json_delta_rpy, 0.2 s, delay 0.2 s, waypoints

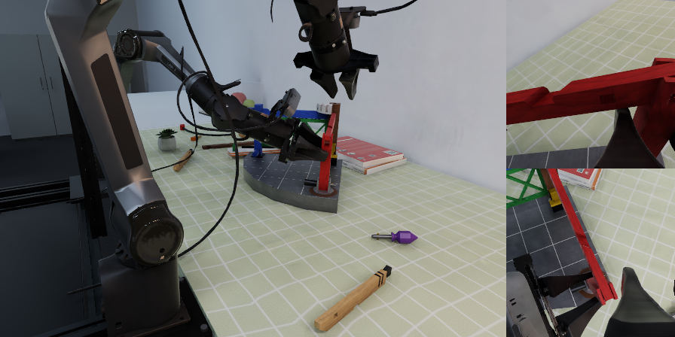R 386 -187 260, 60 28 -75, 42 -91 0, 29. L 383 -144 135, 77 -56 -32, -64 -71 -30, 29. Camera -46 -676 337, 42 84 -34, 89 -45 0

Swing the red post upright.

{"right": {"position": {"x": 0.6, "y": -0.5, "z": 0.3}, "rotation": {"roll": -0.1, "pitch": -0.3, "yaw": 0.4}, "grip": 0.30}, "left": {"position": {"x": 9.8, "y": 4.4, "z": -3.9}, "rotation": {"roll": -4.4, "pitch": 4.7, "yaw": -0.8}, "grip": 0.30}}
